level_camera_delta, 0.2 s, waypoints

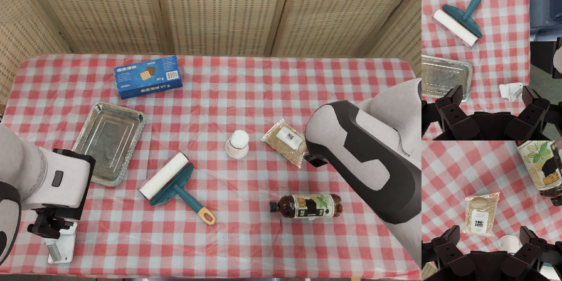R 270 690 253, -18 97 14, -55 2 -84, 85. L -257 560 91, -1 100 -1, -11 -1 -99, 85. Camera 860, 0 94 35, 100 -1 0

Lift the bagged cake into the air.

R501531526500507503500
